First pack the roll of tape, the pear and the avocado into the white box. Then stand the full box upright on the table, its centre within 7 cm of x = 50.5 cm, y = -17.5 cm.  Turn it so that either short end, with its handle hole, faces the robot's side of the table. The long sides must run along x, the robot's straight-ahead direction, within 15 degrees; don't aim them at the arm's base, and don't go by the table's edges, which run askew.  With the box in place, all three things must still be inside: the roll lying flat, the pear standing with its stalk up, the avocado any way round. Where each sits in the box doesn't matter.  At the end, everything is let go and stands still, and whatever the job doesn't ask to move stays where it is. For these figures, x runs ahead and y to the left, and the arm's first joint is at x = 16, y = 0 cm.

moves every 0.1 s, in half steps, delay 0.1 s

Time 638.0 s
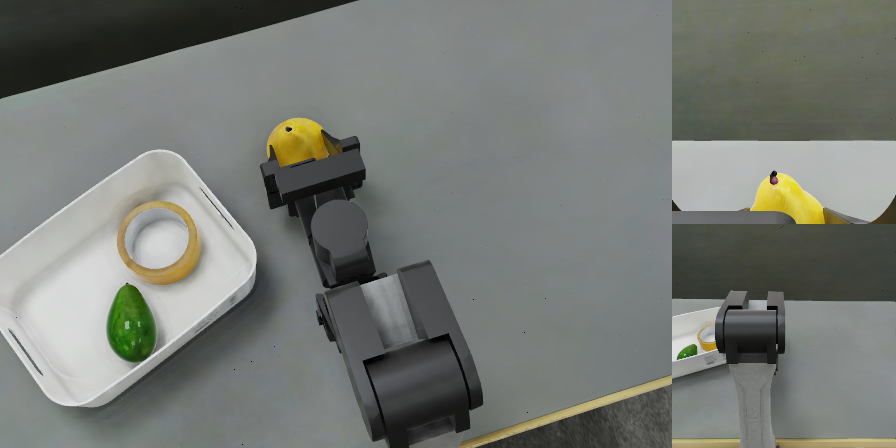C571 R487748364469507595595499531060

hold
hold
R498500499499500502515
R498498499499500502515
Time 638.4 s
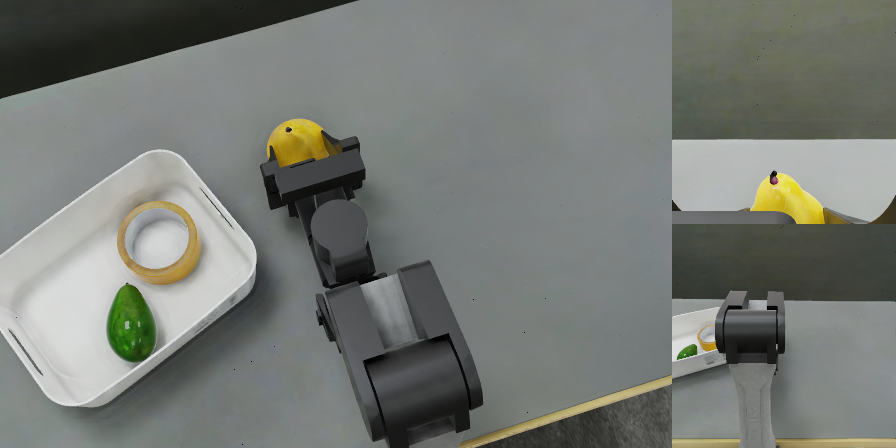C571 R487748364469508595595499531061

R500498500500500500511
hold
R502484501
R502470501
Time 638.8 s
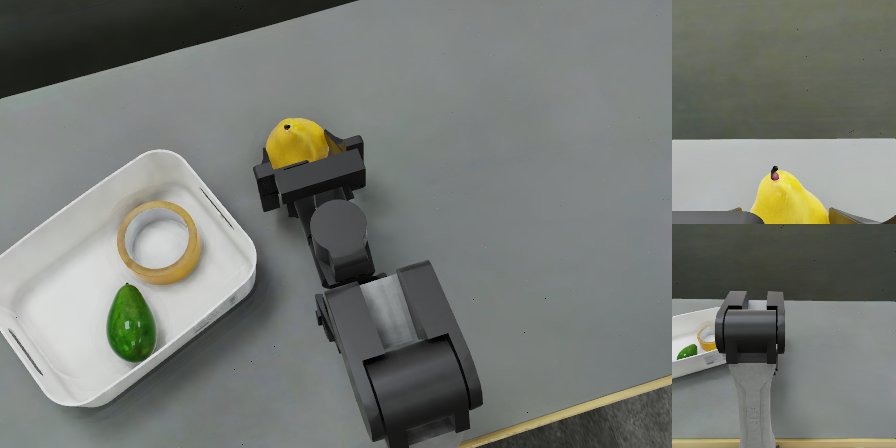C571 R487749364469509595595500531074

R502436499498500499500
R502398499498498499500
R504384495479494492500
R505380497465490485500
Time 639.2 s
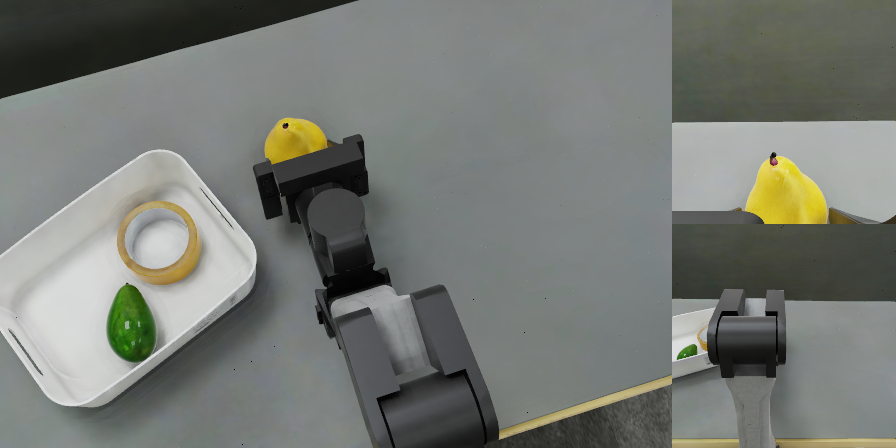C571 R488749360469526592595500532074

R507372498458486481500
R510372503456482479500
R513386504462484481500
R513400506472484481500
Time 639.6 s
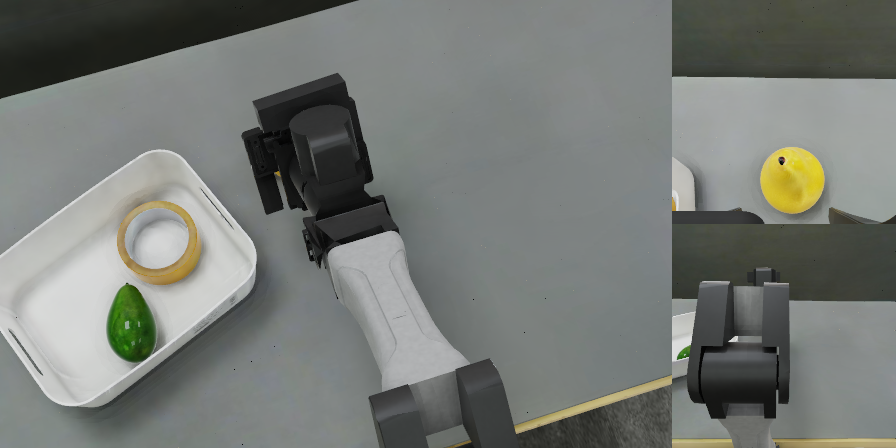C571 R489739353471565570593502537074

R510430509483486487500
R512458508490490491500
R511474512497494495500
R510478515
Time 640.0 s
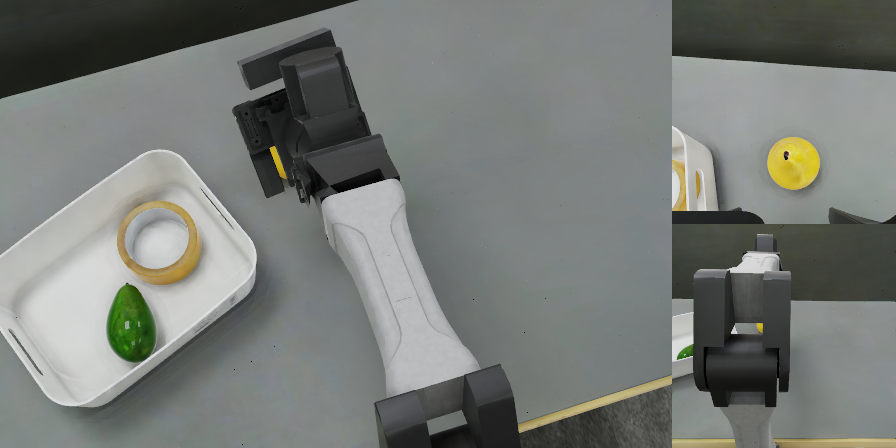C571 R490730351472577558591501542074

R507480519506498500500
R508482517506498500500
R508482515506498500500
R508482515506498500500
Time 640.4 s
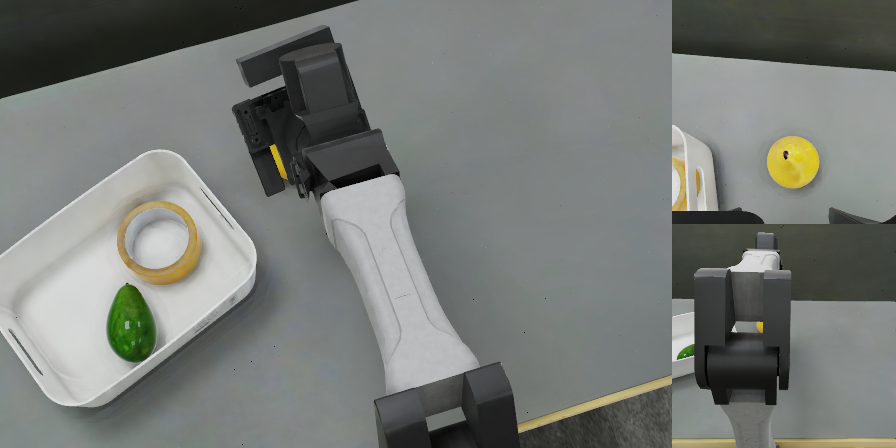C571 R490729351473577557590500543074

R507484512
R504490507
R501496504
hold
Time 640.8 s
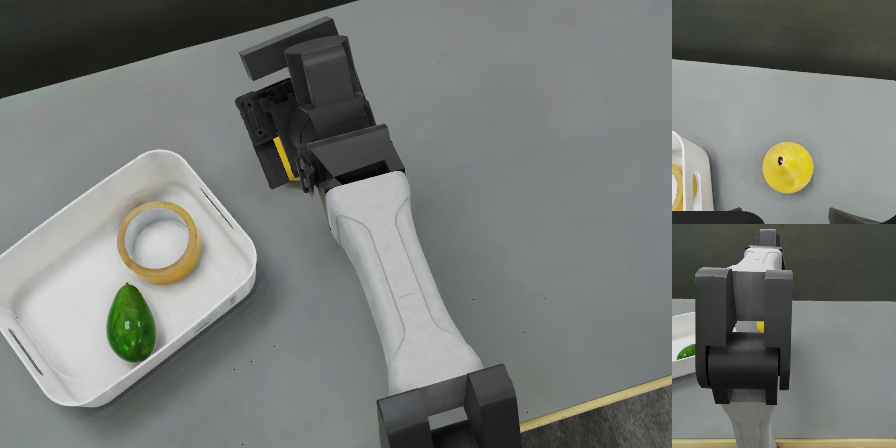C571 R491727353472576559590499543074

hold
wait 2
R498504508
R494510515
R487528530
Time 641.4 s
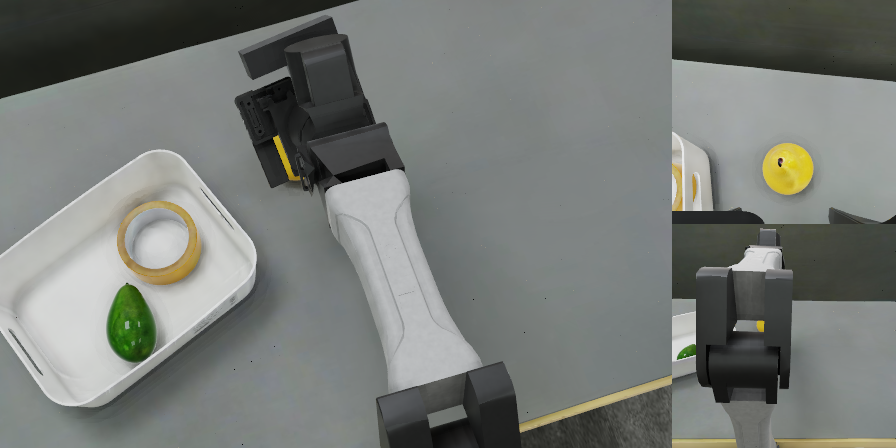C571 R491728354472576559590499544074

R479544542
R478562546
R478574539
R482574526
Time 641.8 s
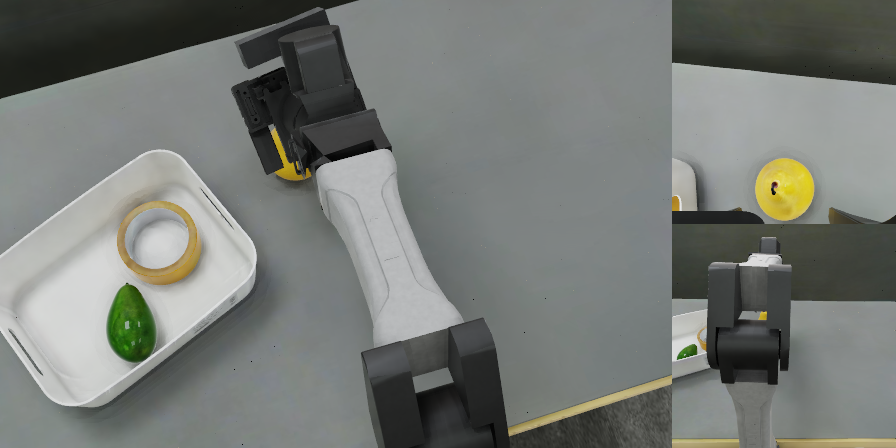C571 R489735361472576559590499544074

R488574511
R495568496
R498568485492502498500
R497558480492502498500
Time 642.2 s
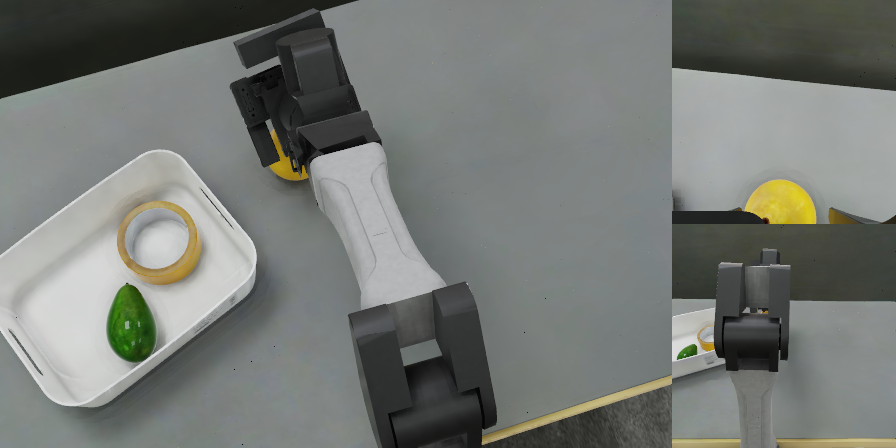C571 R487743366471574561590499544074

R499550483492502498500
R499538483494502498500
R499532483494502498500
R499528481492502498500
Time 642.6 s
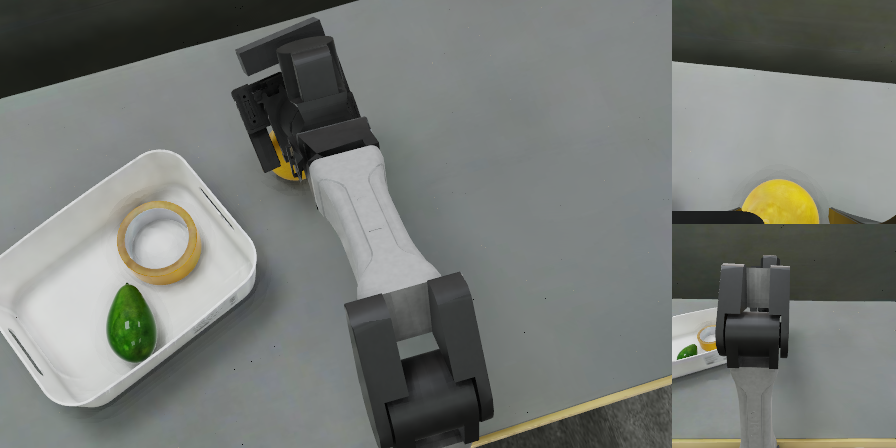C571 R487747366471574561590499544074

R499526481494502498500
R499526481494502498500
R499526481494502498500
R498520485494502498500
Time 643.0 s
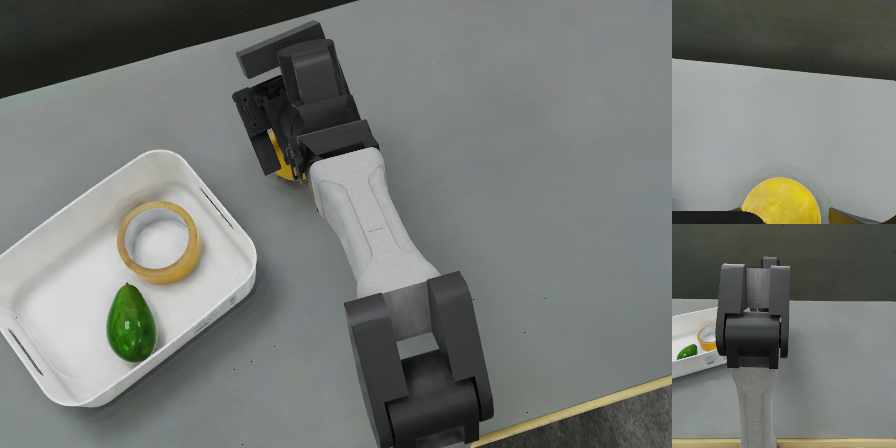C571 R488749365472575560590499544074

R496510491
R495504496
R497504497
hold
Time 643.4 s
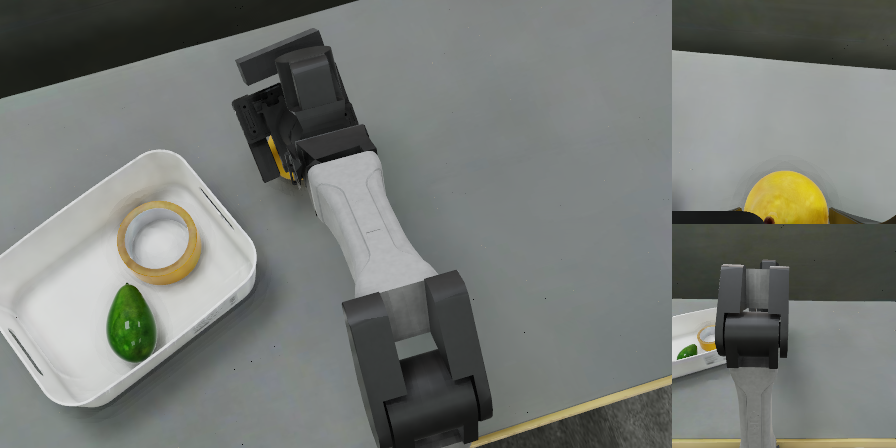C571 R487750364472576559590500543074

hold
hold
hold
R500500500500498500493
R502500501500498500493
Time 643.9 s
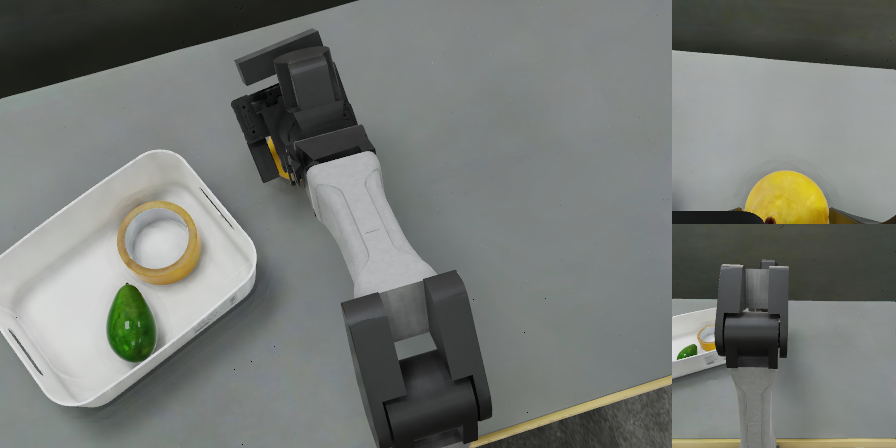C571 R487750364472576559590499543071

R500500500500498500487
R500500500500498500487
R500486500500498500487
R501472498499500502487
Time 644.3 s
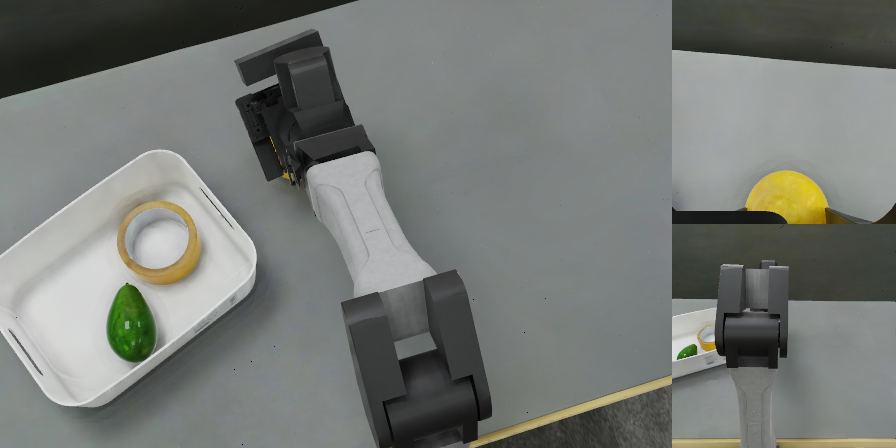C571 R487750364473576559590499543064

R499430498500498500493
R495390496502496501493
R474342497510490503493
R451300498521482508490
